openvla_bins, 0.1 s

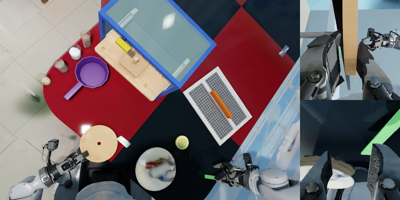R 296 314 836, -50 10 86, 28 96 5, 39. L -266 221 783, 84 -49 24, 23 -10 -97, 12. Camera 846, 22 -10 -97

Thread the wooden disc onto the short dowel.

139 139 129 117 128 154 80 128 128 128 128 128 128 0
